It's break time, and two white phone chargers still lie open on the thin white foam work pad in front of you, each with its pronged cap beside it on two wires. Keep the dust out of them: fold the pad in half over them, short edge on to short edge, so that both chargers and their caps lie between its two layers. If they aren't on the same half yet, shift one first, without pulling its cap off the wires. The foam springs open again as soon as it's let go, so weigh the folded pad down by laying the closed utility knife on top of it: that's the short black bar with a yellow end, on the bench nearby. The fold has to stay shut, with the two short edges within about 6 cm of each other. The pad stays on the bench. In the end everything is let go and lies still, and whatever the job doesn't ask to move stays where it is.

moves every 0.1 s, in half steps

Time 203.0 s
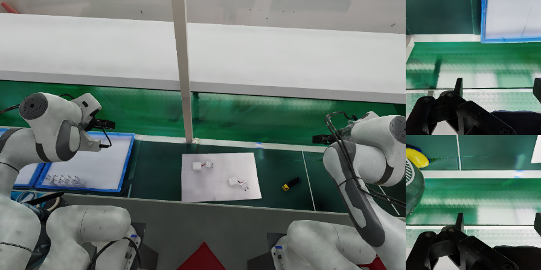C557 R624684354504589546400501508087e598637207 L404683370503588547400499508087e408638220

L526516500496512502500
L552532500495522506500
L562536501493526507500
L578542502493532507500
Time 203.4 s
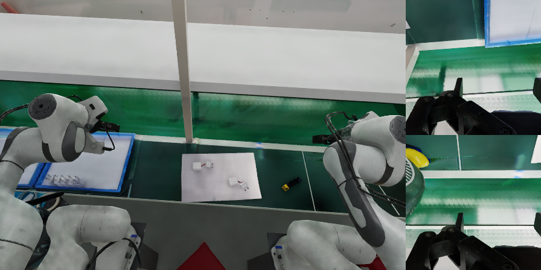C557 R624684354504589546400501508087e598637207 L409687369503590544401496516087e406637221

L585544503493536507500
L579538504494532504500
L583540505494534504495
L587542505495536506495
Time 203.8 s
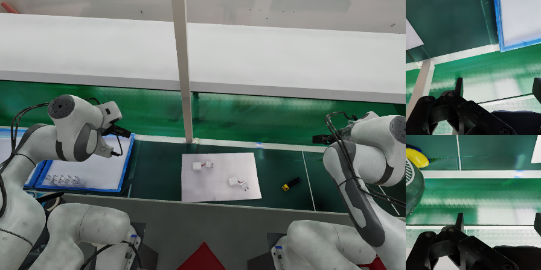C557 R624684354504589546400501508087e598637207 L419693369506592539405493531084e402634224

L579538506494532504500
L585542505492534505500
L589544505492536505500
L581538506492532505500
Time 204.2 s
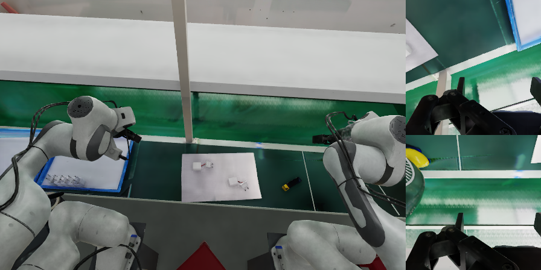C557 R624684354504589546400501508087e598637207 L429699369508594534412490546082e398630230

L585542505492534505500
L589544505492536505500
L581538506492532503500
L585540505492532505495
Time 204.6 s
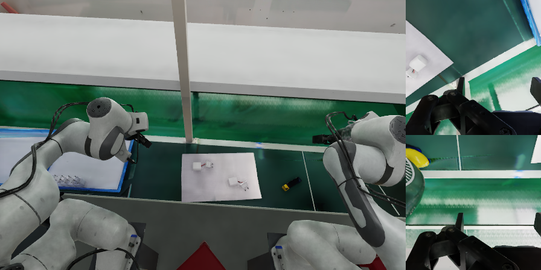C557 R624684354504589546400501508087e598637207 L439706369509595529421489560082e396625238

L589540507490534505495
L583532507492532505500
L587534509490534505500
L591538509490536505500
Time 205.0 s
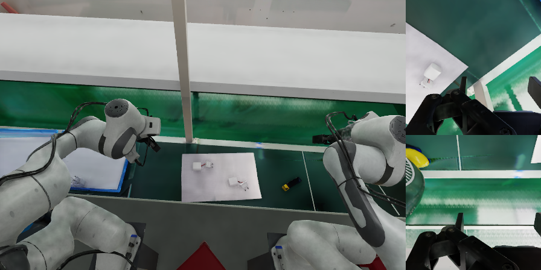C557 R624684354504589546400501508087e598637207 L449713368509597524431489572077e397620247

L583534509490532505500
L587538509490532505500
L591540509490534505500
L585534507490532505500
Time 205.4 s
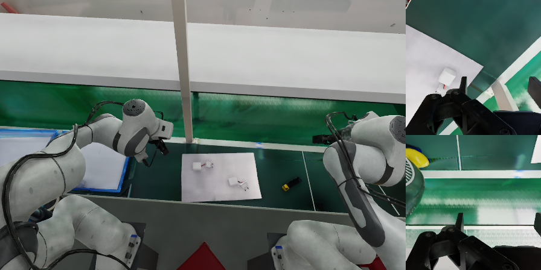C557 R624684354504589546400501508087e598637207 L460719368508598518444489582077e400615258

L589538507490534505495
L593542509488536505495
L585536509490532505500
L589540509490532505500
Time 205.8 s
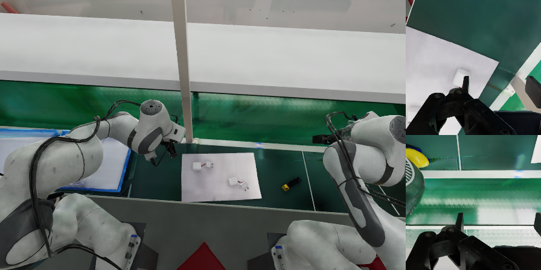C557 R624684354504589546400501508087e598637207 L470725368506599513458491591072e405612269

L593544509490534505500
L585538507490530505500
L589542507490532505500
L593544509488534505500
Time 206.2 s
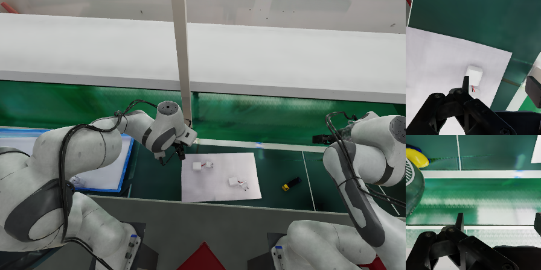C557 R624684354504589546400501508087e598637207 L480731368504600508473493596072e413611280

L585538507490530505500
L587546507488532505495
L585554505489536507495
L575548506489532507500
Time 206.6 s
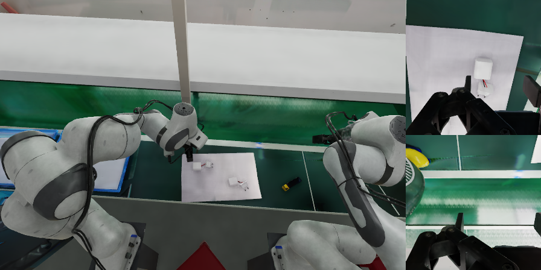C557 R624684354504589546400501508087e598637207 L490739369501600503489497599067e421612290

L561562505492522505500
L546568504494514502500
L535568505496510500500
L525548506498506500500
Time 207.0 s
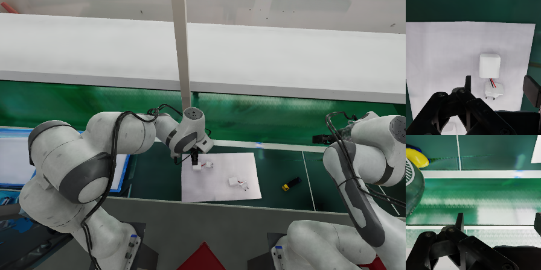C557 R624684354504589546400501508087e598637207 L495749368499600500496500600067e429615298

L521540506
L519532507
L516528505
L514526505
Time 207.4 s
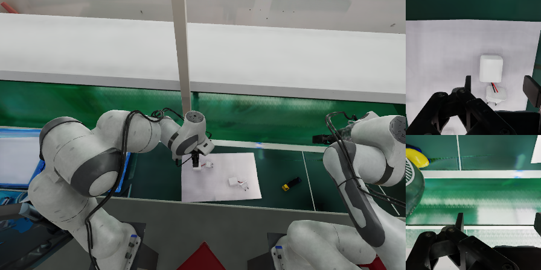C557 R624684354504589546400501508087e598637207 L496754369499600499496501600067e432616302

L512522503
L512520503
L512518503
L512516503
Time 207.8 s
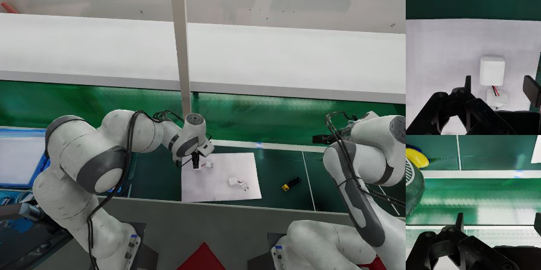C557 R624684354504589546400501508087e598637207 L496758369499600499496501600067e434617304

L510516503
L510510503
L510506503
L510500503
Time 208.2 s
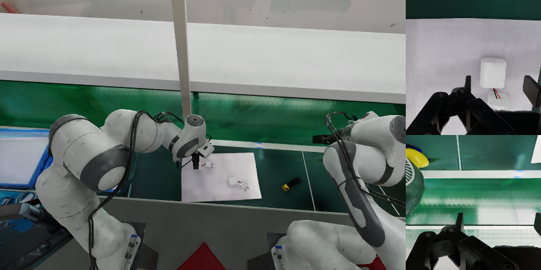C557 R624684354504589546400501508087e598637207 L496760369499600499496501600067e435618305

L510498503
L510496503
L510496503
L508496503
L506498504
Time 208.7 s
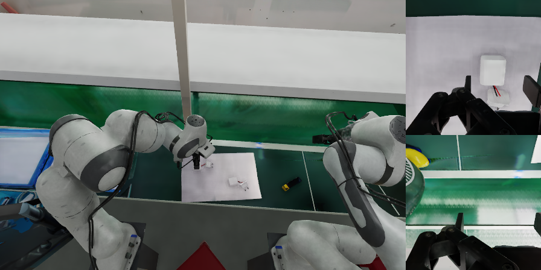C557 R624684354504589546400501508087e598637207 L498760369500600499497501600067e435618305

hold
hold
hold
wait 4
L500524498500500500495
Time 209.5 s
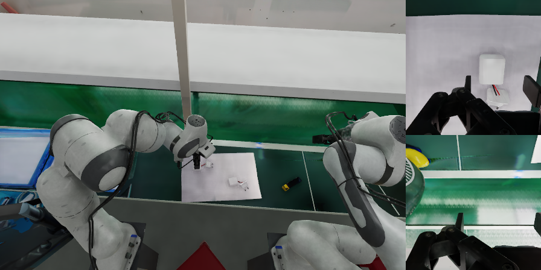C557 R624684354504589546400501508087e598637207 L498760369500600500497500600067e435619306

L504550494500502500495
L503564492500502500495
L501568492
L499562492
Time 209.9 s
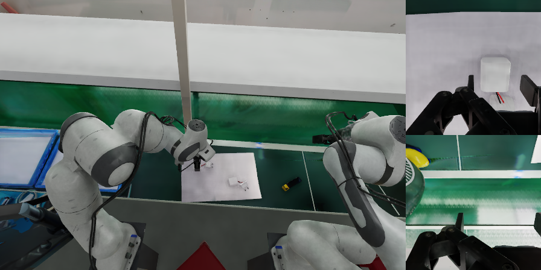C557 R624684354504589546400501508087e598637207 L498768369500600500499500600061e439621310

L500554496
L500534498
L500516498
hold
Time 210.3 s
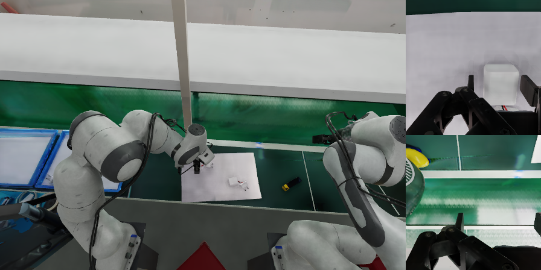C557 R624684354504589546400501508087e598637207 L498774368500600500499500600061e442624313

L502496500
L502496500500498500460
L502496500500498500460
L500496498500498500460
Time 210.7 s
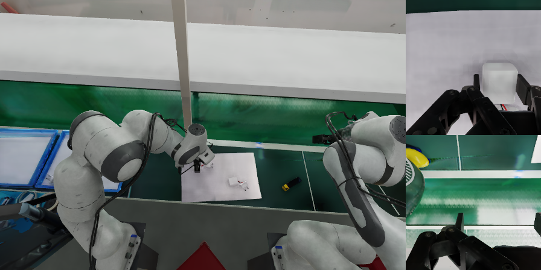C557 R624684354504589546400501508087e598637207 L499773369500600500499500600044e442624313

L500496498500498500460
L500496496500498500460
L500496496500498500461
L500472496500498500461
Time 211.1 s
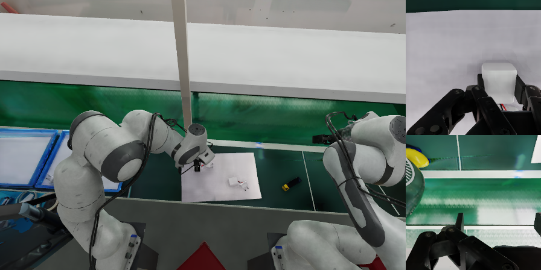C557 R624684354504589546400501508087e598637207 L499773369500600500499500600039e441623313

L498448496
L502424496
L502408494
L511400493
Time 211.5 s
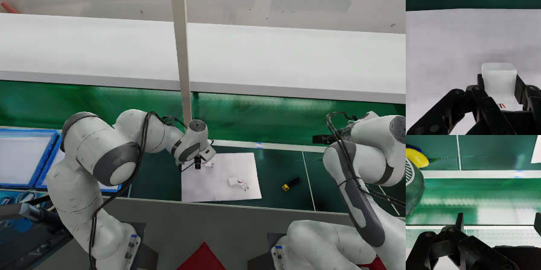C557 R624684354504589546400501508087e598637207 L500765370500600501498499600039e438621309

L519398490
L527402488
L533404487
L523432486
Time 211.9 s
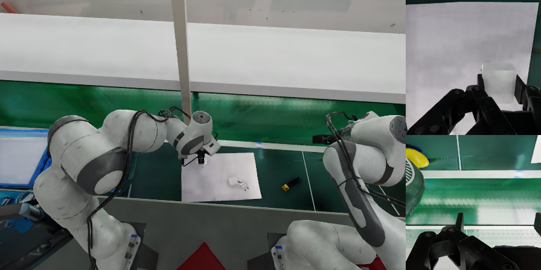C557 R624684354504589546400501508087e598637207 L504752370500600502499498600039e434617303

L513458487
L503482488
L497494488
L497498488
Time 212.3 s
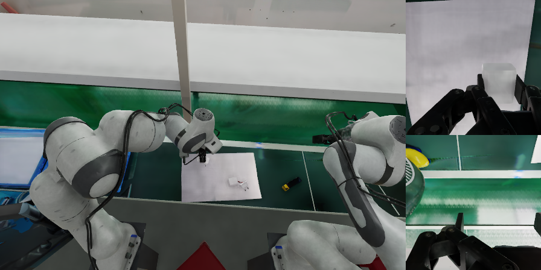C557 R624684354504589546400501508087e598637207 L505749370500600502499498600039e433617302

L499496490
L502496494
L502494498
L500494500
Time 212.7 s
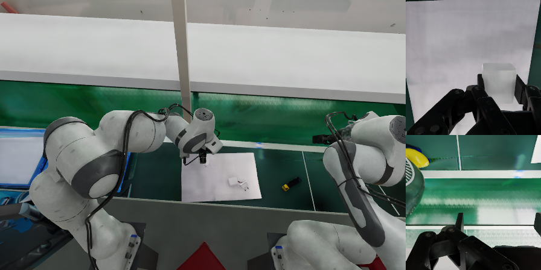C557 R624684354504589546400501508087e598637207 L505749368500600500498500600039e433616301

L498496502
hold
hold
hold
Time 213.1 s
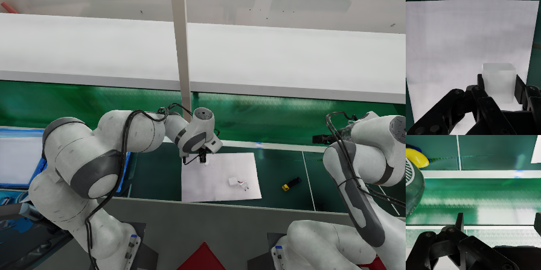C557 R624684354504589546400501508087e598637207 L505748369500600500497500600039e433616301

hold
hold
hold
L530502500
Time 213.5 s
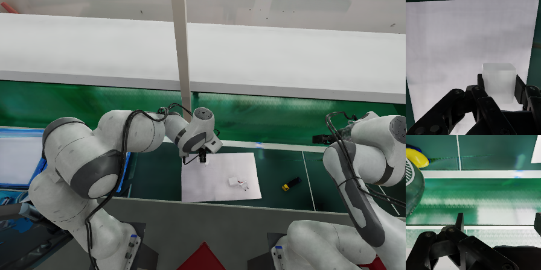C557 R624684354504589546400501508087e598637207 L505748368500600500498500600039e433616301

L560504499
L572506502
L589512505
L599518506
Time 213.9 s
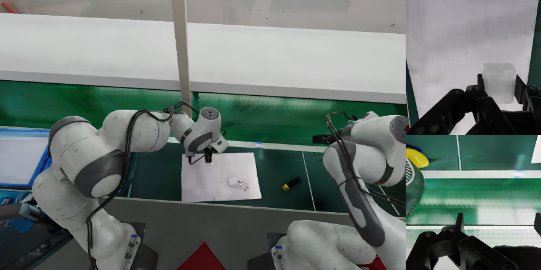C557 R624684354504589546400501508087e598637207 L513746368501600500500500600039e436618303

L593520509500494502490
L597522510500494504490
L599522512500494504490
L589522515502496506490
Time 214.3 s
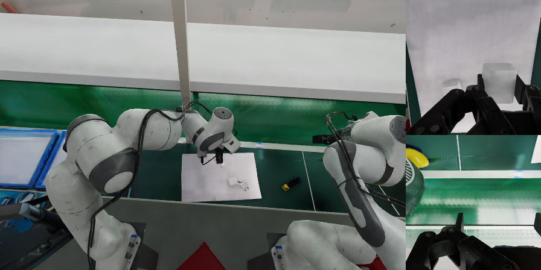C557 R624684354504589546400501508087e598637207 L526747367502600498500502600039e442621307

L594522517502496506490
L598524518504496506490
L590522519504496506490
L594524519504496506490
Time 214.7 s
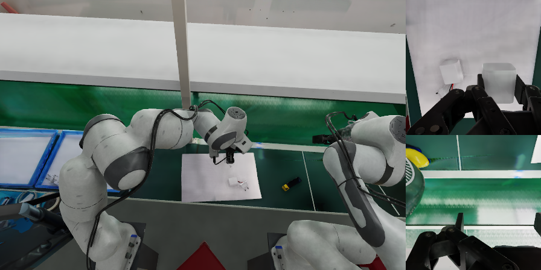C557 R624684354504589546400501508087e598637207 L539747367502600498500502600039e448626311

L598526518504496506490
L590524519504496506490
L592536519506496505490
L594546521506494505490
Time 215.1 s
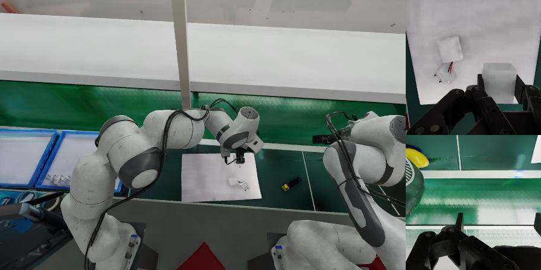C557 R624684354504589546400501508087e598637207 L551748367502600497500503600039e455632314

L572544520506494505490
L550558518506494505490
L528570520506496505490
L506574520506496505490
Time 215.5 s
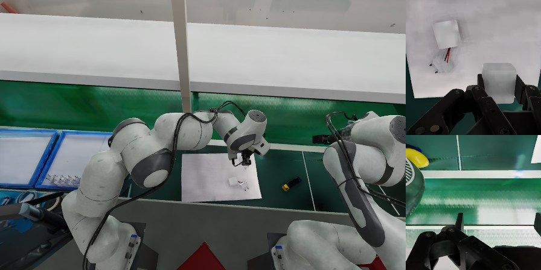C557 R624684354504589546400501508087e598637207 L557753366501600496500504600039e460637316

L493574519506496505490
L482564520508496503490
L472554520510496501490
L463550519510496501490
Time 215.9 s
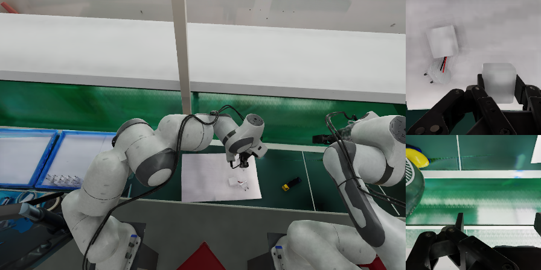C557 R624684354504589546400501508087e598637207 L555760367500600496499504600039e462640318

L455548516510496501490
L455548512508496501490
L457546510508498501490
L465538509508500499490
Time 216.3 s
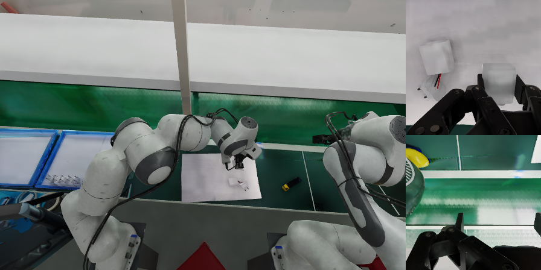C557 R624684354504589546400501508087e598637207 L550765368500600496498504600039e461640319

L473534508510500499490
L476534504510502499490
L478532504508502501490
L480528506508502501490
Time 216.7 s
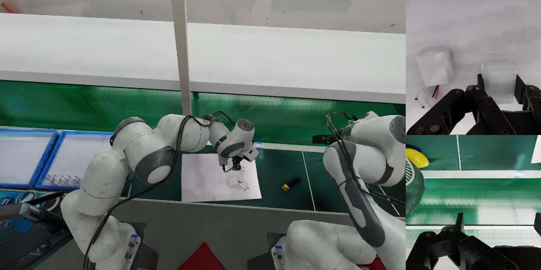C557 R624684354504589546400501508087e598637207 L547769367500600496498504600039e460639319

L485528509508500501490
L489530511508500499490
L491530513508500499490
L491528513508502499490
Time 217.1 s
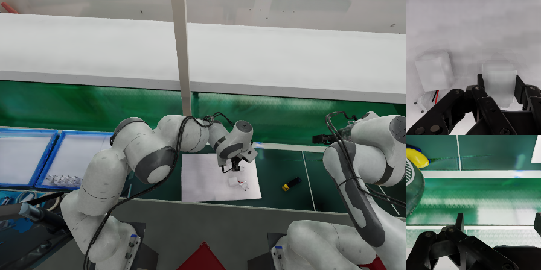C557 R624684354504589546400501508087e598637207 L546770367500600496497504600039e460639319

L493526513508502501490
L495524510508502501490
L497522512508502501490
L497522510508502499520
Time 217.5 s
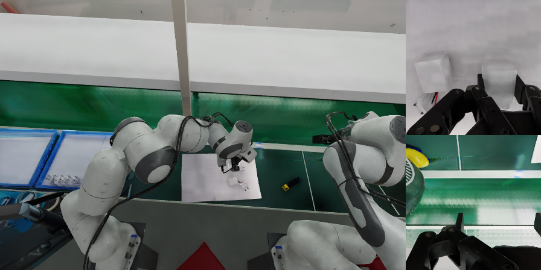C557 R624684354504589546400501508087e598637207 L546770367500600497498503600039e460640320

L497522510508502499520
L497520508506500500520
L498514504504498502513
L500508502502498502505
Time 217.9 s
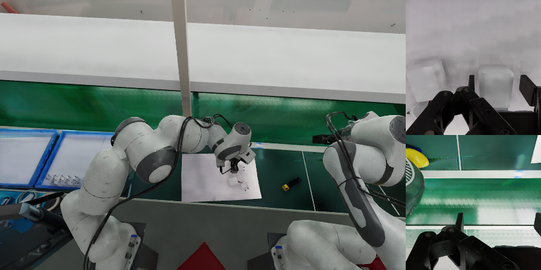C557 R624684354504589546400501508087e598637207 L545773369500600499499501600060e461640320

hold
L504498500
L504496502
L502496502
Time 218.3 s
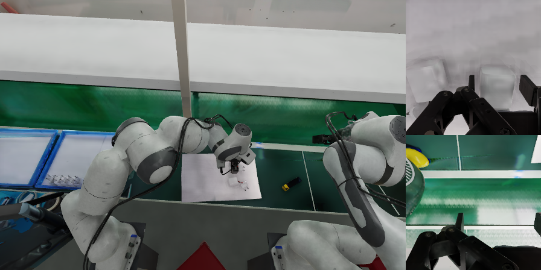C557 R624684354504589546400501508087e598637207 L546774368500600500498500600059e461641320

L502496504
L500496502
hold
hold
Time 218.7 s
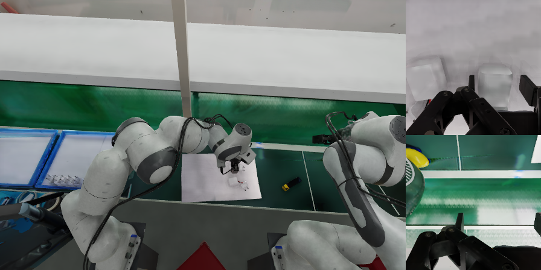C557 R624684354504589546400501508087e598637207 L546773369500600500498500600059e461640320

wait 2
R502522500492510505500 L500470498
R504544498487520509500 L500440498
R508564495479528514495 L490418495500496500500
R510576495475532514495 L477404488
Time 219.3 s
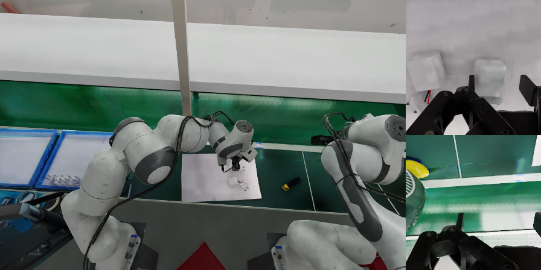C557 R625690353504591541401497516084e597634209 L547767370500600501498499600059e460638318

R510578495473534516493 L456420475498478500500
R508576497473536516500 L437444465496464500500
R506576498473536518495 L416470455494452500500
R506574498473536518500 L404488452494446500500
